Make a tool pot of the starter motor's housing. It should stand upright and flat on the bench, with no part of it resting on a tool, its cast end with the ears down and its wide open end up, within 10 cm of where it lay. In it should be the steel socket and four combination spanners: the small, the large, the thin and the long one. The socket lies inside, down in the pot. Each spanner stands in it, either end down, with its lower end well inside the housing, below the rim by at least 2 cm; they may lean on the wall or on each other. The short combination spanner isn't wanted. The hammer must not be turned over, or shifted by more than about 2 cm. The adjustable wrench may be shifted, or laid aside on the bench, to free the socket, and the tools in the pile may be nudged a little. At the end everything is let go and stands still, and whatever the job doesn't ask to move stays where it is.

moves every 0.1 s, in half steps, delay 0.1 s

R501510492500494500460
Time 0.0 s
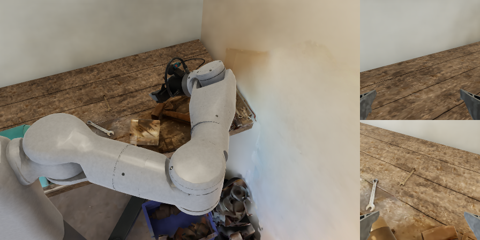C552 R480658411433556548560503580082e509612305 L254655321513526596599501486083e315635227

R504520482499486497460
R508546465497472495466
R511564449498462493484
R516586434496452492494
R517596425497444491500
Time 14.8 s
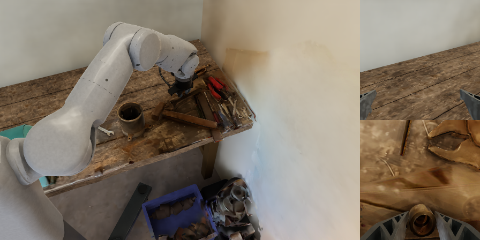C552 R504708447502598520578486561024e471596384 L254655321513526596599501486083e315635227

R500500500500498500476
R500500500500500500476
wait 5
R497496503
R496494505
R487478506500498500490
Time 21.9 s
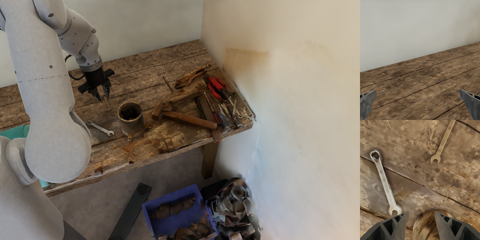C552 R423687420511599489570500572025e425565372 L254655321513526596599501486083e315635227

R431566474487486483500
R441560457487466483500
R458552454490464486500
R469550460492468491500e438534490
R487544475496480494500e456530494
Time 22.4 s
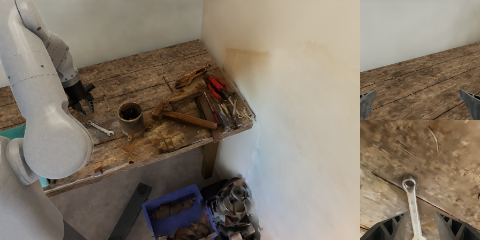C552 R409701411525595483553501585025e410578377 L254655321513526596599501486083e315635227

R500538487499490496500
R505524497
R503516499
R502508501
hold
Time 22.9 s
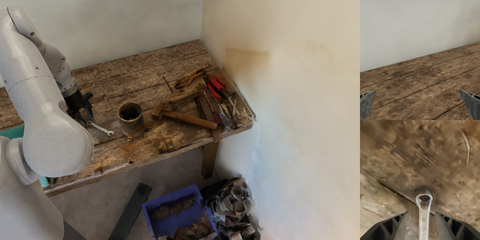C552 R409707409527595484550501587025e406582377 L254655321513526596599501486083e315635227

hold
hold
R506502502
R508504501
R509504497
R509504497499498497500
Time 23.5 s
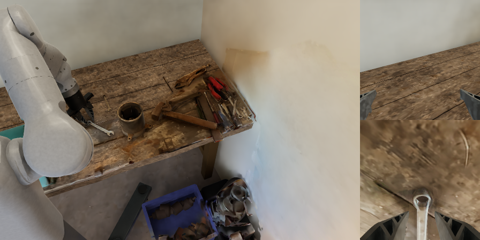C552 R410708410528595484549500587025e405583378 L254655321513526596599501486083e315635227

R507506498
R503506499
R502506501
R501506503
R500506500
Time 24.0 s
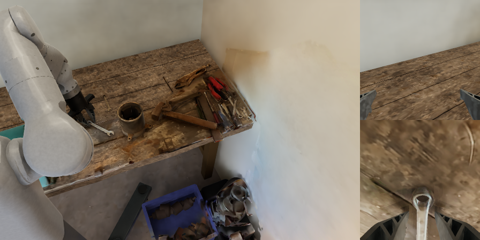C552 R411709409529594484549500587025e405583378 L254655321513526596599501486083e315635227

R500506500
R500500500
hold
R500498500
R500496500
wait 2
R501498498500500500475
R501498498500500500475
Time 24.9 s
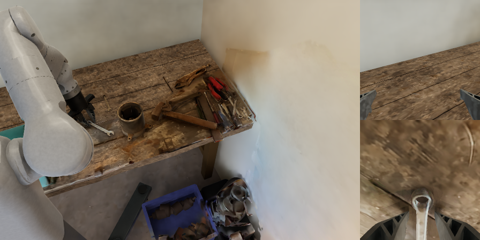C552 R411709409529594484549500587017e405583378 L254655321513526596599501486083e315635227

R500500500500500500489
R500500500500500500490
R500500500500500500490
R500500500500500500490
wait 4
R499492502
R499486502
R497464508504506506490
R496446511507512511490
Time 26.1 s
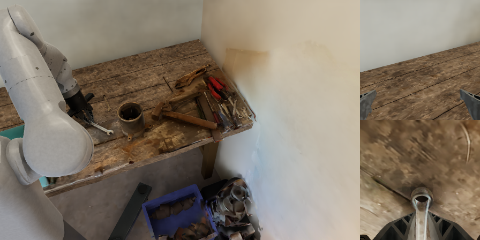C552 R410706409527595484550500587010e408579376 L254655321513526596599501486083e315635227

R495418526514522520490
R495400532522532529490
R509386530532528536490
R520382522538522543490
R540384501543510548490
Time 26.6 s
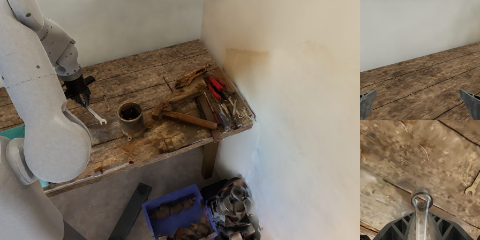C552 R411682416498600503567499574010e423560363 L254655321513526596599501486083e315635227

R553386486546498551490
R564392473545492555490
R565394469546488558490
R574412468543486561490
R582428471541482560490
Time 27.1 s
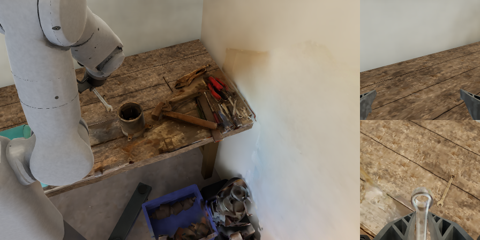C552 R427655411450577539557496582010e458549339 L254655321513526596599501486083e315635227

R600460473536480561490
R613482479534480562490
R605502483524482554490e658624490
R593512487520482547490e634636484
R560504497516486535490
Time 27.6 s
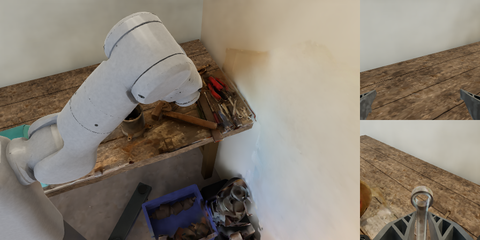C552 R450650403415536540541497591010e490565331 L254655321513526596599501486083e315635227

R537506502509494522490
R516502503505498510490
R505502504e512520489
Re508512488
R499498502
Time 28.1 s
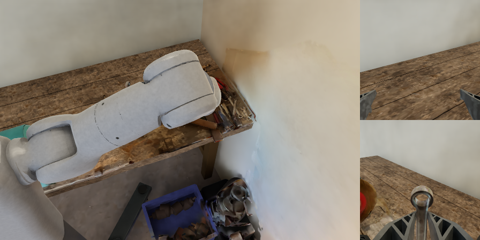C552 R457650403410522537537497593010e501579330 L254655321513526596599501486083e315635227

R499500502
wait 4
R502512501
R502524501
R501548496
R502566494e525554508
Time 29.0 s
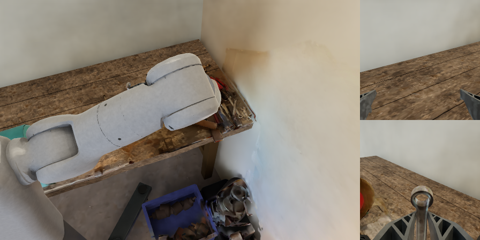C552 R458653404410521537538496593010e502582331 L254655321513526596599501486083e315635227

R504568493e524558504
R504552499
R508546496
R506544494
R504538495e511538499
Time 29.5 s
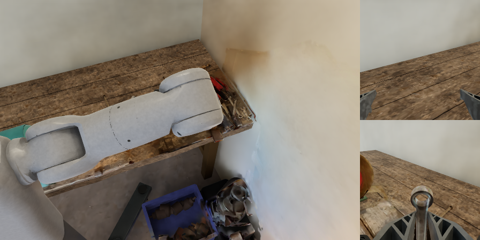C552 R459668402410521537538497593010e506592334 L254655321513526596599501486083e315635227

R499536496e512538496
R496520505
R497514503
R500508500
hold
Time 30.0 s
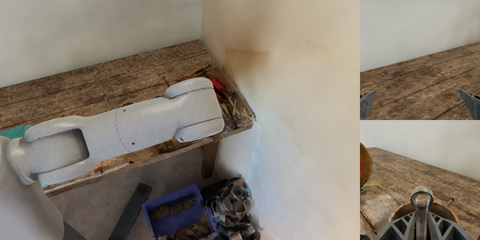C552 R460675402410522537538497593010e508598335 L254655321513526596599501486083e315635227

hold
hold
hold
R499500497502498501514
R501500498502498501512
R500500500500500500509
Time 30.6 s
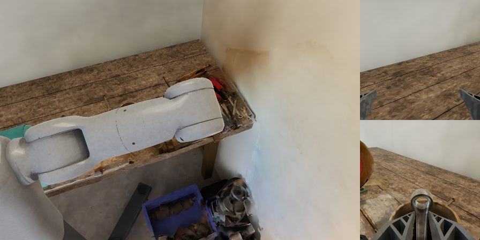C552 R460675402409521537537497593020e508598335 L254655321513526596599501486083e315635227

hold
hold
hold
R505498497
R513498494
R534496494501504498500
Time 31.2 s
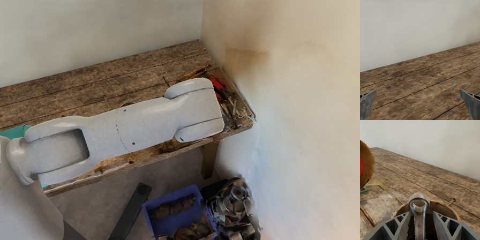C552 R460675401409521536536497593021e508598333 L254655321513526596599501486083e315635227

R549496493499508497500
R577502498496522492500e505496455
R596508503495532490500e504494444
R615508516494546487500
R625516523489556484500
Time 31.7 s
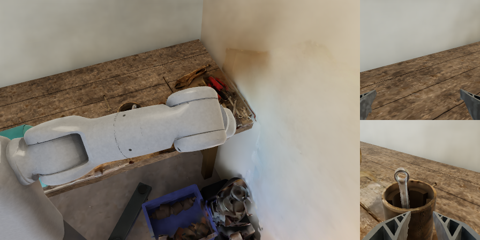C552 R480676402422529555557498582021e508596326 L254655321513526596599501486083e315635227

R629524518485558482500
R628526514482558485500e494482460
R628526514479558489500e496488463
R628518520482560490500
R626520521482558492500
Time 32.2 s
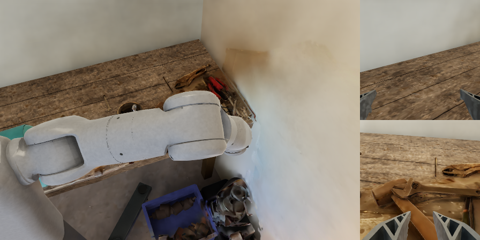C552 R515683407466549580592499540021e507591320 L254655321513526596599501486083e315635227

R623522518479556495500
R626522519478556497500
R625524519478556497500
R606522519481548500500
R587518517484540503500
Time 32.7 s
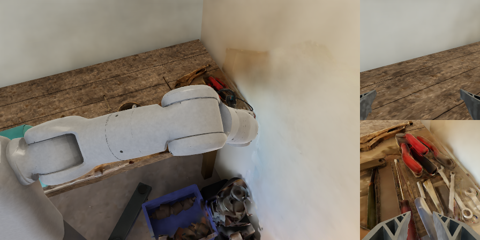C552 R547689412508565575599500490021e507591322 L254655321513526596599501486083e315635227

R561512512491528501500
R539508511496518501500e504516506
R517506506497508501500
R504498506
hold
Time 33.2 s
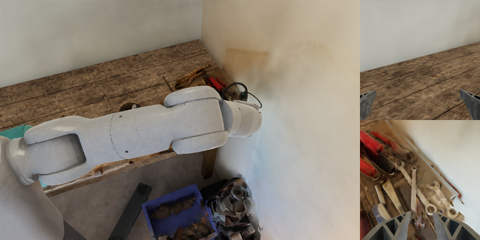C552 R557691413518569570597500475021e508594326 L254655321513526596599501486083e315635227

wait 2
R499512515503498499500
R497522527
R492544542504494499500
R494556551509494499500
R491560539504496499500
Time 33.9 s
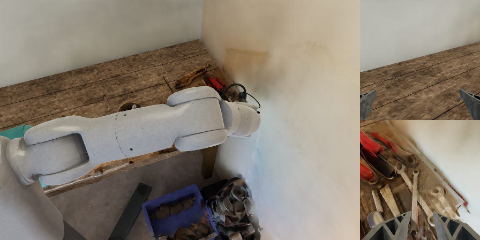C552 R557698420517566573597499478021e508600331 L254655321513526596599501486083e315635227

R492554525
R496536513
R496524507
R499510504
R499504502
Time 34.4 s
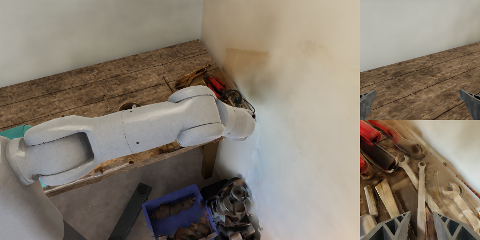C552 R556706424516566573598499479021e509607338 L254655321513526596599501486083e315635227

hold
hold
R500502500
R500506500
R500508500
R500508500
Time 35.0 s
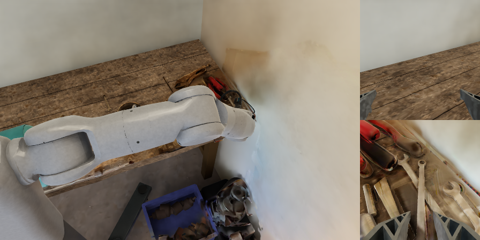C552 R556707424517566574598499478021e508607338 L254655321513526596599501486083e315635227

R500508500
R498508499
R497508501
R500508500
R500508500
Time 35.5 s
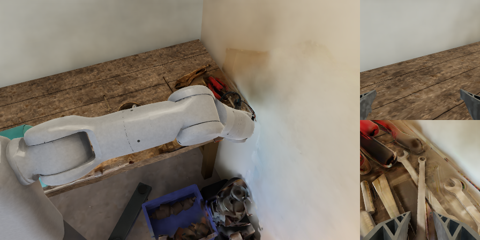C552 R556708424517565574598500478021e508608340 L254655321513526596599501486083e315635227

R498510499
R500500500
R500500500500500500500
hold
hold
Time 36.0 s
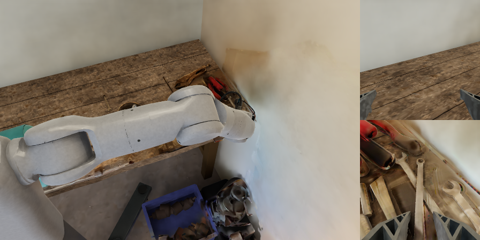C552 R557708424517565574598499478021e508609340 L254655321513526596599501486083e315635227

R498502499500500500478
R498502499500500500478
R498502499500500500491
R500500500500500500494
R500500500500500500494
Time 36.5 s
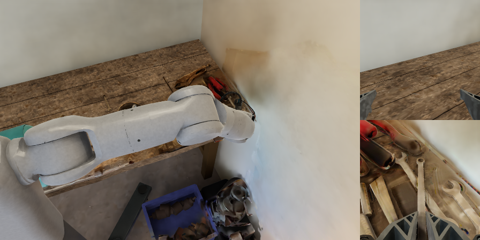C552 R557708424517565574598499478007e508608339 L254655321513526596599501486083e315635227

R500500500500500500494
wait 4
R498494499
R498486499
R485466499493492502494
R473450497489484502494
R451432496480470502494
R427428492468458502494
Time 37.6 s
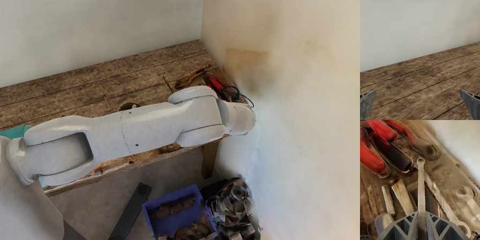C552 R548701423505574568600500493007e508602335 L254655321513526596599501486083e315635227

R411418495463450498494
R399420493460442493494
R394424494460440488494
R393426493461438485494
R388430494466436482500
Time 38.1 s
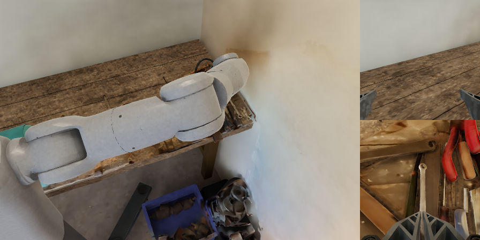C552 R523684420484592535592501539000e506592333 L254655321513526596599501486083e315635227

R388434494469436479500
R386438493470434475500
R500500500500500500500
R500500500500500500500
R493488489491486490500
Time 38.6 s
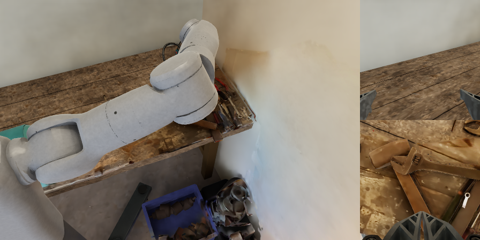C552 R505674419487598511572502570000e503586339 L254655321513526596599501486083e315635227

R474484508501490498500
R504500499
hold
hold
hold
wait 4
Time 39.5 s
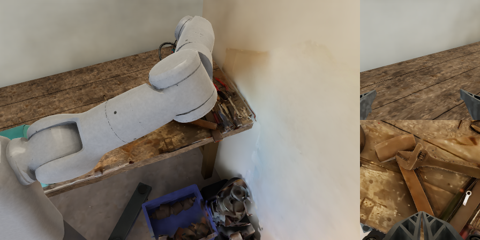C552 R503672419489599509568501573000e503586339 L254655321513526596599501486083e315635227

R506504500498506499522
R510508501498514499522
R517518506500532500515
R527526507500546500500
R536534512498552499500
R540540518496556499500
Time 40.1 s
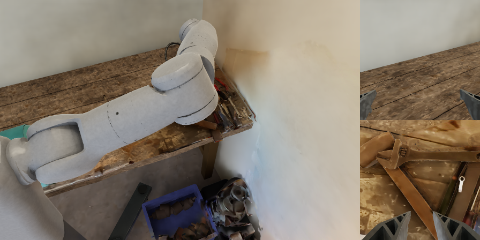C552 R510676420494599511588500547021e503590342 L254655321513526596599501486083e315635227

R545554528491540497500
R547566537485522495500
R540578545473500491500e474596607
R529584546465484492500e413542665
R532592536456474485500e372544693
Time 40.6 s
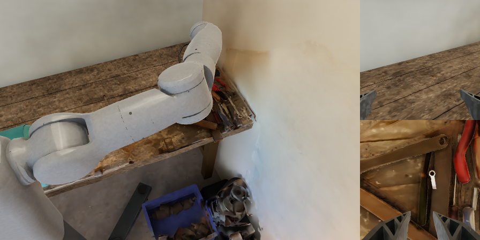C552 R519685429499600504596499529021e502602353 L254655321513526596599501486083e315635227

R525610538446466480500e328606721
R496622543446460480500e327634706
R460640544450456479500e337646682
R437644538456456485500e364648646
R428640524465462492500e395638604
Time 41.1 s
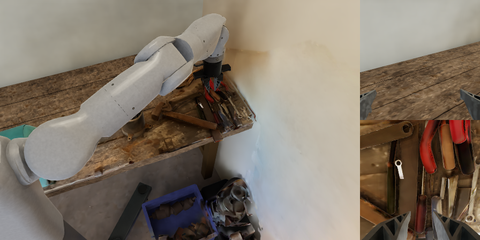C552 R530687433510599489594494534021e488603373 L254655321513526596599501486083e315635227

R441618507472470497500e430612563
R469576492482484496500e466568526
R497528491492496497500
R505502497
hold
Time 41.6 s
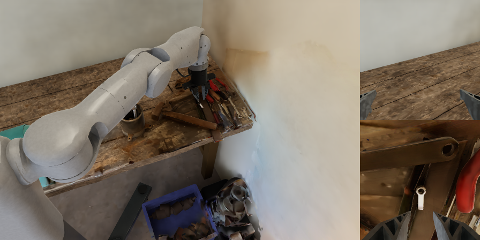C552 R522701434514597479588498547021e478616383 L254655321513526596599501486083e315635227

hold
hold
R501504498504500501495
R501508498507502504495
R499508497508502507500
R501506498507502504500
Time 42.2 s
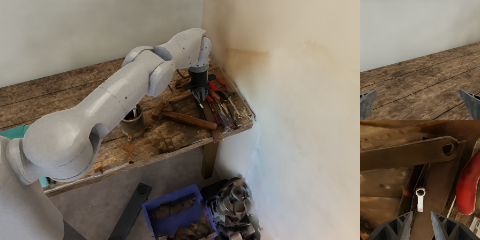C552 R523702434513597481588497547017e479614382 L254655321513526596599501486083e315635227

R496506499506502506500
R498506499508502507500
R501508498511500506500
R499506497509502505500
R497506497506502506500
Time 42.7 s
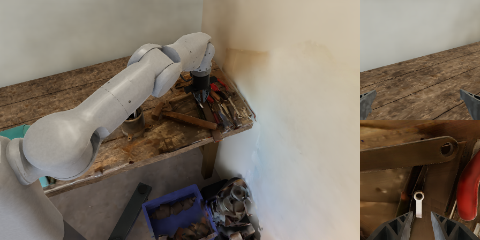C552 R523704434509599488589497546017e484610378 L254655321513526596599501486083e315635227

R501508498507502504500
R501508498509502505500
R498506499508500507500
R498506499
R498506499
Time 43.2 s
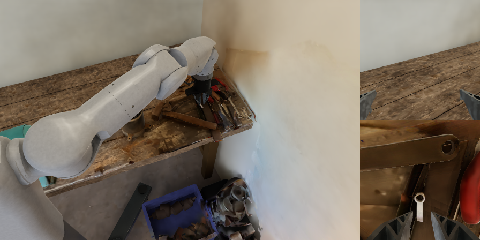C552 R523706434505600495589498545017e488609375 L254655321513526596599501486083e315635227

R498508499e491500508
R499508497e490502509
R503506497
R500508500
R502508501
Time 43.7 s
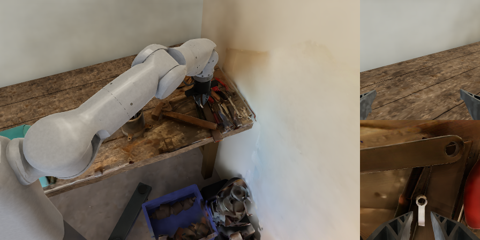C552 R523708433505600495589498545017e487609376 L254655321513526596599501486083e315635227

R500508500
R500500500
hold
hold
hold
R498502499500500500483
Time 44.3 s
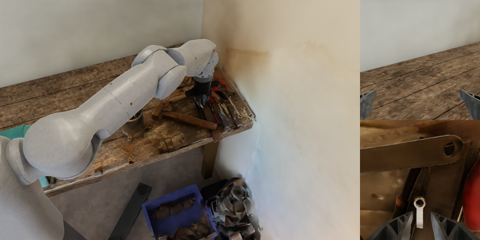C552 R523708434505600495589498545017e486610376 L254655321513526596599501486083e315635227

R496502499500500500483
R496502499500500500495
R499502497500500500495
R499502497500500500495
hold
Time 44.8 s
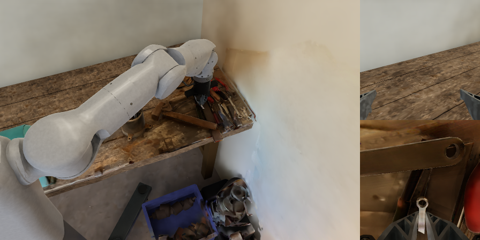C552 R522708434505600495589498545006e487609376 L254655321513526596599501486083e315635227

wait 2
R497500501
R496500505
R496500507
R495500509
R500500500
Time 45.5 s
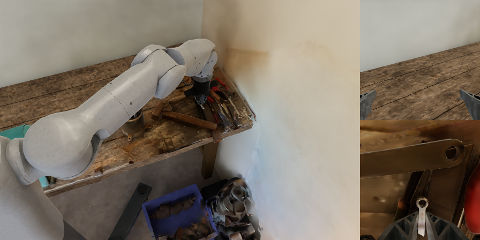C552 R522708434505600495589498545006e486609376 L254655321513526596599501486083e315635227

R500500500
hold
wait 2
R499498502
R499496504
R497496508502500501495
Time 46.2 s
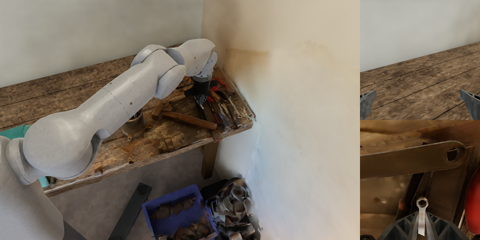C552 R522708434505600495589498545006e486610376 L254655321513526596599501486083e315635227

R496496511
R496496513504500501495
R496496511
R496496511
R496496511504500501495
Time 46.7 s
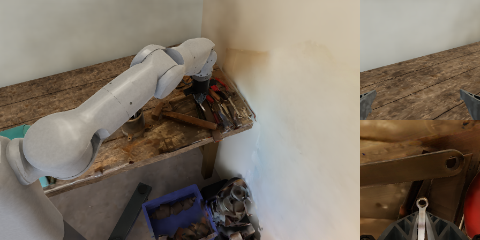C552 R521708436504600496589498545006e486610377 L254655321513526596599501486083e315635227

R496496513
R494496513
R496496511504500501495
R497496508
R499496504
